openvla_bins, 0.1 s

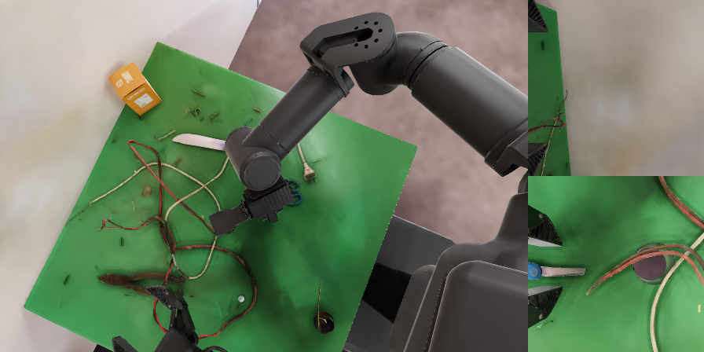R -2 71 897, -1 15 99, -45 -88 13, 45. L -272 259 670, -82 -47 33, 53 -84 10, 108. Camera 918, 0 -15 -99

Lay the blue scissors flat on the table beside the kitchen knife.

134 126 128 128 130 132 155 128 128 128 128 128 128 255
